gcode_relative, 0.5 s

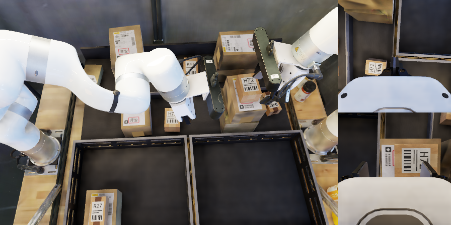R 69 -231 308, -1 34 -94, 100 5 0, 82. L 17 -19 256, 0 -29 -96, -100 -6 2, 0. Camera -321 50 988, 43 0 -90, -4 -100 -2

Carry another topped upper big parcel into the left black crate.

T1 G91 G1 X35.0 Y-58.5 Z-54.6 A-1.6 B0.3 C0.8 S81.6
T2 G91 G1 X68.1 Y-98.3 Z1.0 A-1.7 B-0.6 C-0.8 S0.0
